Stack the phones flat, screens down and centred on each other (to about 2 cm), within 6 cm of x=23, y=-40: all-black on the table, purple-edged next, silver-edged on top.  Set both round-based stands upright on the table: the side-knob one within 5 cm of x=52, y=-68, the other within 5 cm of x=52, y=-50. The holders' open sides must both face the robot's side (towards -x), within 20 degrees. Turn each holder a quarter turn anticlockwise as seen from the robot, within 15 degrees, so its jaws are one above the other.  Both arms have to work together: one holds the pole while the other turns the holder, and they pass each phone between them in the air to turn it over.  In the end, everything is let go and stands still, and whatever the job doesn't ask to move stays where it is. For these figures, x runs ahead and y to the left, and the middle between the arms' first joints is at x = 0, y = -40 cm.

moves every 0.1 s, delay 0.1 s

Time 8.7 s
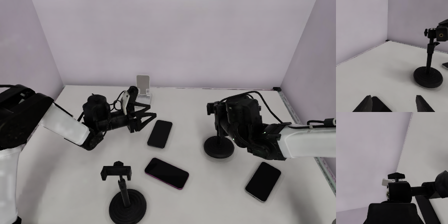C542 R541618385484531594518594471035 L492630393592505539539493408052

R487446502515495512490 L581484490502540495500
R487446502515496512490 L577487489501539496500
R488448502515497512490 L559493489500531498500
R490455503514498511490 L542498489498525500500
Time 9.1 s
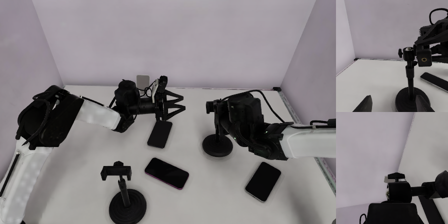C542 R540615384481529594517595474035 L518622394600494503503500400052

R492464505511499510490 L520506490496516502500
R494472506509500508490 L509506493495510503500
R496478505506500507490 L501506496495505503500
R497484504505500505490 L500505498496503502500
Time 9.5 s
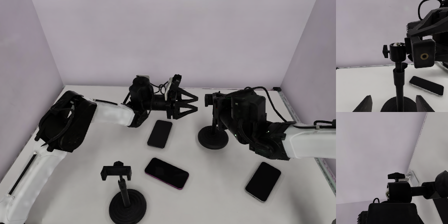C542 R538608384478520595512598482035 L527621391599493487487500401052

R499492502502500503490 L500503499497502502500
L500503500
R500503501 L500503500
R500503501 L500502501
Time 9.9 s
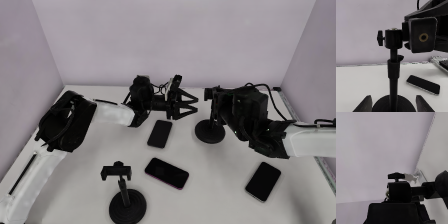C542 R537604385477516596508599486035 L527622391599494485485498401052

R500503501 L500502501
R500503501 L500502501
R501504500
R501505500
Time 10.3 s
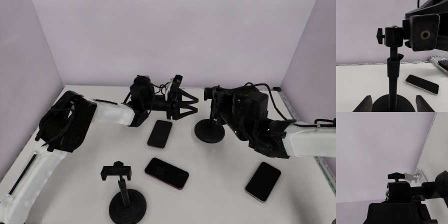C542 R537604385477516596508599486035 L527622391599495485485497401052

R501505500
R501505500
R501505500
R500504500
R500503500
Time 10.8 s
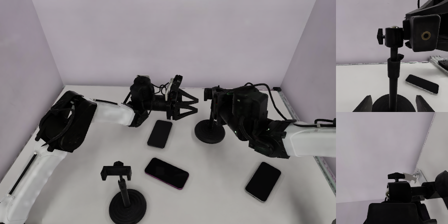C542 R537604385477516596509599485035 L527623391599495485485497401052

R500502500
hold
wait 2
L516495498
L532491494
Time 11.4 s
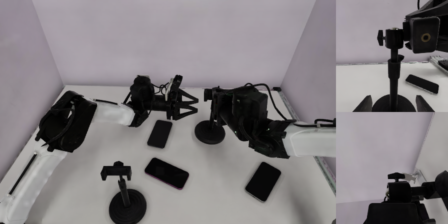C542 R537605385477517596509598485035 L527622391599495485485497401052

L543490491
L548494487500499500500
L539503488
L526511494498498502500
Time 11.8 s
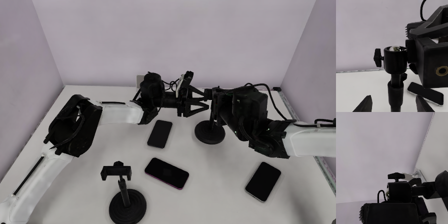C542 R537605385477517596509598485035 L538618389598493483483499401052

L512512501498497502500
L504507506499497502500
L502501505501497501500
L501497504
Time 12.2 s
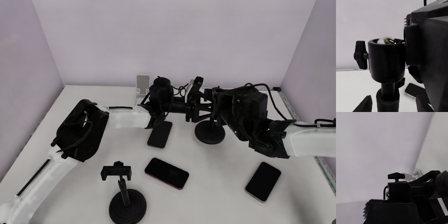C542 R537605385477517596509598485035 L543622387598495483483496402052

L501497503502498499500
L500497503
L500497502
L500498502
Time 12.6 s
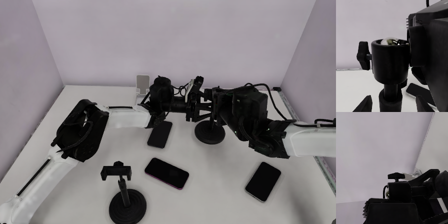C542 R537605385477517596509598485035 L543621387599495484484496401052

hold
hold
hold
hold
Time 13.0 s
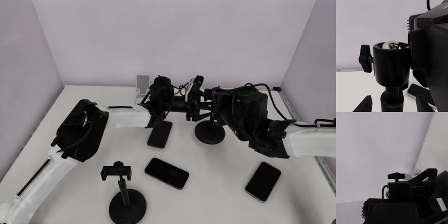C542 R537605385477517596509598485035 L543621388599495485485497401052

hold
L500500500500500500460
L500500500500500500460
L500500500500500500462
L500500499500500500479
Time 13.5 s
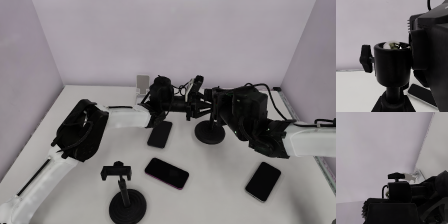C542 R537605385477517596509598485035 L543621388599495485485497401021

L500500499500500500479
L500500499500500500479
R500501500499499491490
R500502500497498483490
R501503500494496465490
R502504499491494451490
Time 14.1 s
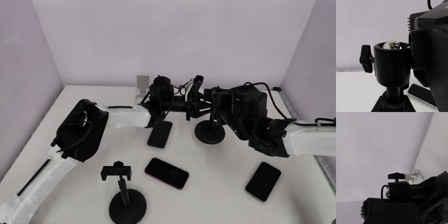C542 R537604385477519595514598484035 L543621388599494485485497401021

R504506498488493438490 L501501498
R506507497487492431490 L501503497
R508508496487492426490 L501504497
R511508493487492424490 L501504497
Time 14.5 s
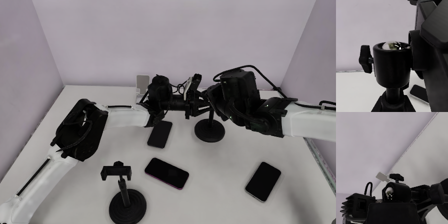C542 R536604387484539591560577477035 L542620390599493487487498401021

R513507492488492426490 L502504495
R515506491488492428490 L503504495
R515505490490493439490 L503504495
R516503490492494448490 L502502494
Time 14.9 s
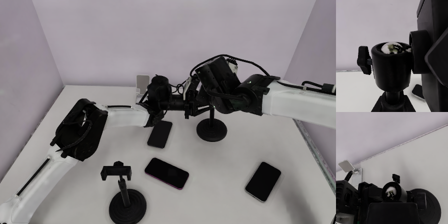C542 R536606387505552585594527478035 L542620391599493489488498401021

R515502489495496463490 L502501494
R514500489497498473490 L502500494499503501490
R512498490499499480490 L501498495499503500490
R510496492500499484490 L499496496
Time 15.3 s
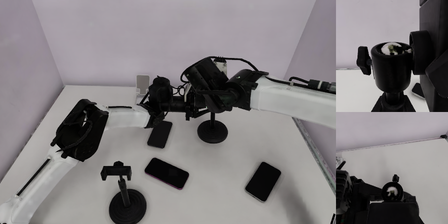C542 R537607386515554583598502481035 L543622390599495489489498401021

R509495493500499486490 L498495498
R509495493500499486490 L498495498
R508495494500500488490 L498496498
R508495496501501490490 L498495500
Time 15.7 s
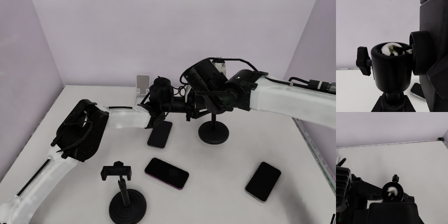C542 R538607385517554582598495483035 L543622389599495488487498401021

R507496498501501494490 L497496502
R507496500502502496490 L497497504
R507497501502502498490 L498497504
R507497501502503499490 L499497503
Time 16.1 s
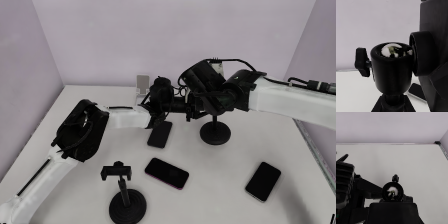C542 R537607384518554582598489485035 L543622388599495485485498401021

R507497501502503500490 L500498502
R507498501502503500490 L500498502
R506498502501503501490 L500498502
R506499501501503501490 L500498503
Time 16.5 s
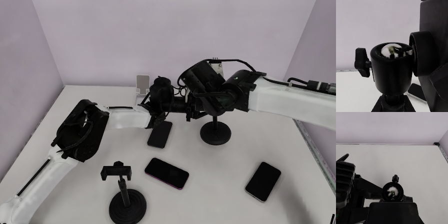C542 R537606384519553583598488486035 L543621388599494485485498401021

R506499501501503501490 L500499503
R504499500 L500499503
R504499500 L500499503
R504499500 L500499503
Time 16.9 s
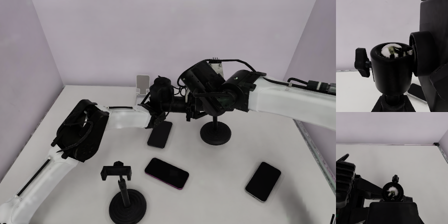C542 R537606384519553583598488485035 L543621388599495485485498401021

R504499500 L500499503
R504499500 L500499503
R503500500 L500499503
R503500500 L500499503
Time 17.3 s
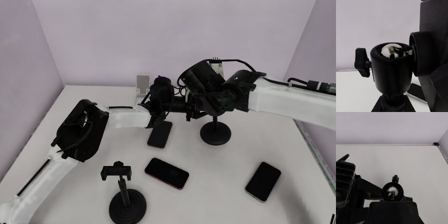C542 R538606384519553583598488485035 L543621387599495484484497401021

R503500500 L500499503
R503500500 L499499503
R503500500 L499499503
R502500500 L499499503
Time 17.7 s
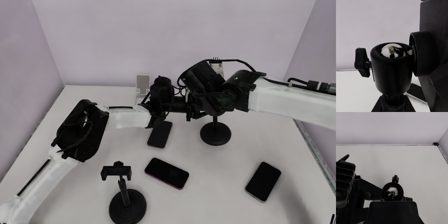C542 R538606384519552583598488485035 L543621387599495484484496401021

R502500500 L499499502
R502500500 L499499502501499500525
R502500500 L499499502501499500525
L499499502501499500523
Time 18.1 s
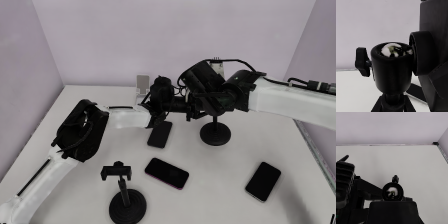C542 R539606384521552583598489482035 L543621387599495484484496401033

R496502500498497500490
R489503498498494502490
R487504497497494502490
R487504498497494503490
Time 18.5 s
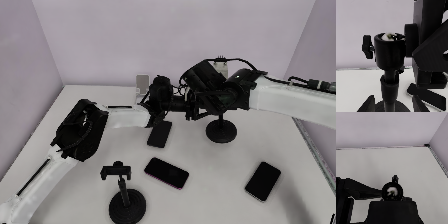C542 R542605385526549583597487478035 L543621388599495485485495401045

R488505499497495502490 L494501499
R489505499497495502490 L488501500
R497504505498495502490 L470503499
R505504510499495501490 L454500498502500501500
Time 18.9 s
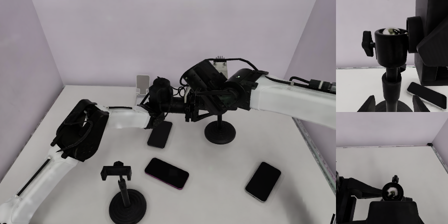C542 R541605385523551583597487481035 L542624388599496486486494401045

R525505525500494501490 L439492485504500502500
R544506538500493501490 L432483472507502503500
R559505551501492501490 L430483456509504504507
R560502557502490501490 L432487448510505504507
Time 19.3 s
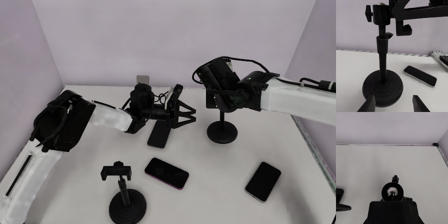C542 R548608390518554582598488486035 L523630386599503490491488401046

R550500557503487502490 L431498445508505505505
R540500555504484503490 L430508446506505505500
R524499545504484504490 L429512446505505505500
R512499536504485504490 L429513445504505505500
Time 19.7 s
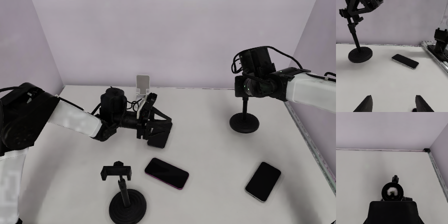C542 R571610406516555582599487489035 L501630371599510490491493401051

R497501524503487503490 L431513441503505504500
R487503517503489504490 L432513438502505503500
R485503514503492504490 L436513433501505502500
R487503513503494504490 L438513429500505502500
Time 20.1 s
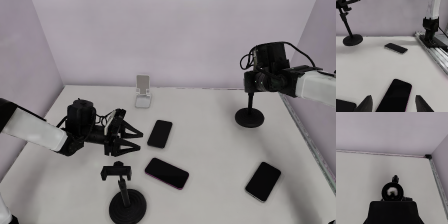C542 R576609410510555583599487496035 L479632356599515493494497400051

R490504513503496504490 L446510424499505501500
R491504512503497504490 L453508420498504500500
R491503512503497504490 L467508430496505499500
R493501509503498503490 L478508443494505498500
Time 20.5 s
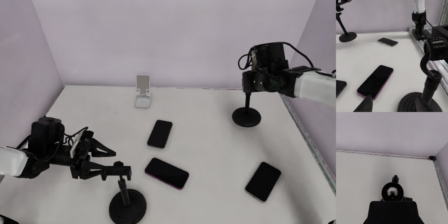C542 R574610411507555584599488499035 L462632337599517497496503400051

R496498505502499502490 L489509464492505499500
R499496502 L494511476490505500500
R501496501 L497509483490505500500
R501498500 L498508486491505500500
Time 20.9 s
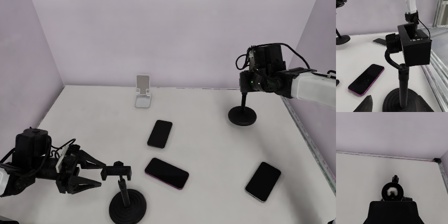C542 R572611413504553584600490501035 L458633329599516496496505400051

L498506487492504499500
L498506487492504499500
L498505489493504499500
L499504492494503499500
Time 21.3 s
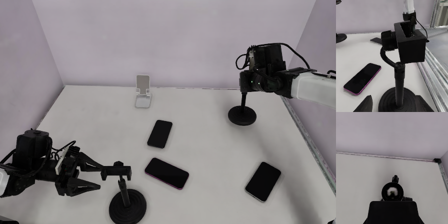C542 R572610413504553585600490501035 L458633327599516494494502400051

L499503495496502500500
L500502498
hold
hold
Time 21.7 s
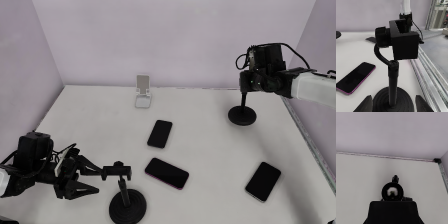C542 R572610413504553585600490501035 L458634326598515491491497400051

hold
hold
hold
hold
hold
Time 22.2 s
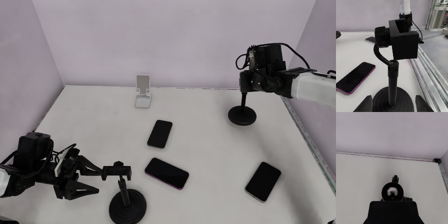C542 R572610413504553585600490501035 L458634325598515491491497400051

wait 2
R501511500 L512498499501505500500
R501524500 L524497497501511500500
R501534500 L533497497501515500500
R501541499 L538495500503516499500
R501535500 L533495503504513498500
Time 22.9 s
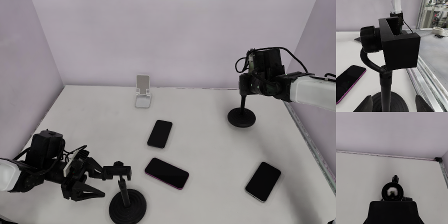C542 R572615413504553584600490501035 L464636323596515478479494402051

R500525502 L530496503504512498500
R499513503 L522498503504508498500
R499510502 L516500502504506498500
R500511501 L509500501504503498500
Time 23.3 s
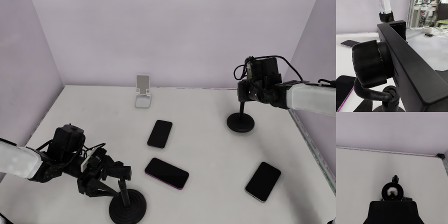C542 R572620413504553585600490501035 L472636323593515466467493406051

R501512500 L505498501504502498500
R501513500 L504495502505501498500
R501513500 L504494502505501498500
R500512500 L503495502504501498500
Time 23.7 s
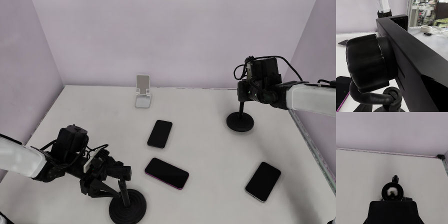C542 R572620413504552585600490501035 L473637323592515465466494406051

R500509500 L503496501
R500508499 L502497501
R501508498 L502498500
R501508497 L501498500
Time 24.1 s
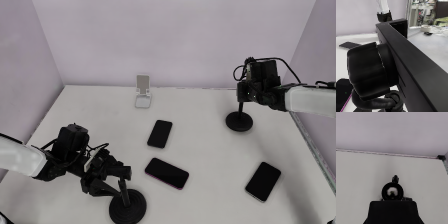C542 R572620414504551586600491501035 L474637324592515465465497406051

R501508497
R501508497
R501507497
R501507497
R501507497
R501507497
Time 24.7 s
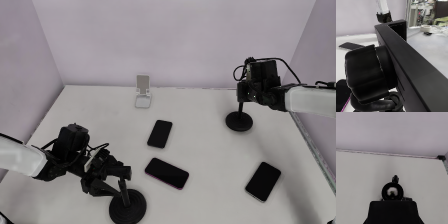C542 R572620414504551586600491500035 L474636323592515464464497407051

R501507497
R501507497
R501507497
R501507497
R501506497
R501506497
R501506497
R501506497
R500506497
R501506497
R500506497498500499525 L500501500499499500460
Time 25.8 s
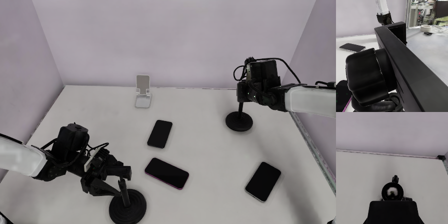C542 R572620414504551586600491500035 L474636324592515465464498407051

R500506498498500499525 L500501500499499500460
R500505498498499500523 L500501500499499500462
R496496502 L499502500501500500480
R495490505503498502500 L499502500501500500480
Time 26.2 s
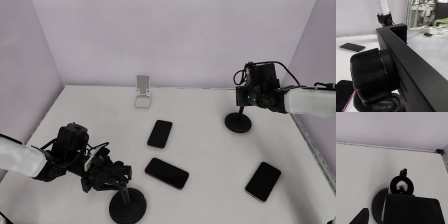C542 R573625412507555583599488500058 L474636324592514465465496406020

R496489505504499502500 L499502500501500500480
R496489505504499502500 L500502499
R496486499504499502500 L500496499
R496483494504499502500 L500490499
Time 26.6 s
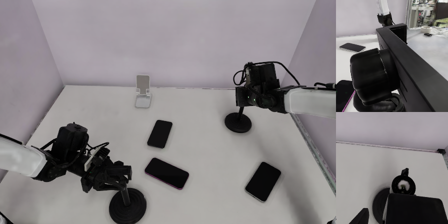C542 R573625412506555583599489500058 L474636324592514465465497406020

R493475479504500504500 L499474500
R492467466504501506500 L500458500
R478463456504504518500 L505447506
R467465454505507528500 L510443511501501497490
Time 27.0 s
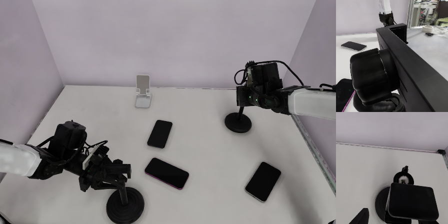C542 R571620407503553584600492501058 L474631324593517467467496406020

R458475458503510539500 L521460528498499498490
R455487461501512545500 L530476539496496499490
R454490466500514549500 L540487554495494499490
R454488469502515552500 L545489564498493498490
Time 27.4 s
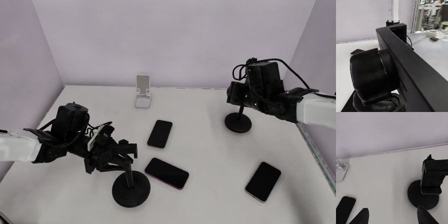C542 R556612395489549586597525498058 L479623332594517470470496405020

R453481473504517554500 L547482571501492495490
R454476476506517556500 L548475573504492494490
R454472478506518557500 L548472572505492493490
R455472480507518558500 L548473570505493494490
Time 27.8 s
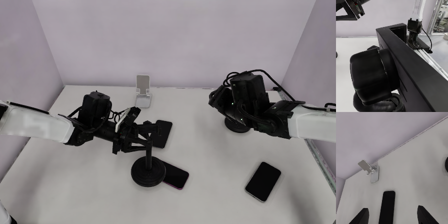C542 R539611386476542588575565489058 L492626353596518477479491403020

R457474481506518557500 L548476568504493495490
R458480482505517555500 L549478567504493495490
R470487486503515545500 L549481564503493496490
R481488490502513536500 L549483560502493497490
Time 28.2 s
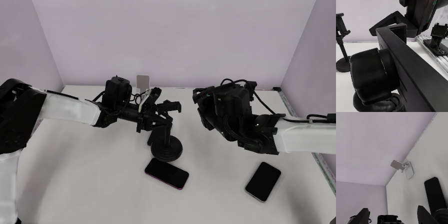C542 R523605379470524592534593487058 L507624374597517485486496401020

R495489496502511524500 L539484546501494498490
R502490500502509515500 L530483534501495498490
R504493501502506509500 L516482517500497498490
R503496500501504505500 L509479509501499497490
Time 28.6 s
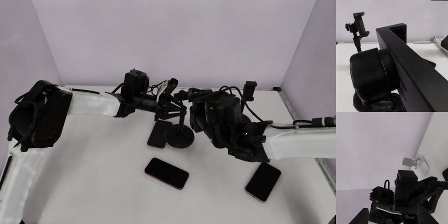C542 R519603377473517595512598486058 L518627389598519491492496400020

R501498499501503504500 L505477504501500496490
R501500499500503502500 L505475503502501495490
L505473504503501494490
R500501499 L506473504504501494490
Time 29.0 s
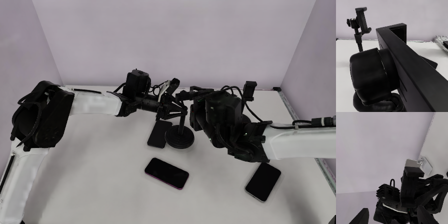C542 R519602378474515596508599487058 L518628389598521492493493400020

L505475503504501494490
L503482501504501495490
L502489499503501497490
L501493498502501498490
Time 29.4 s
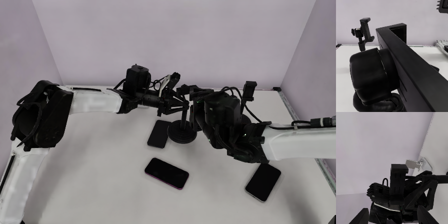C542 R520602377476515596507599487058 L519623391598517493494495400020

L501495497
L500496498
L499497498
L499498499
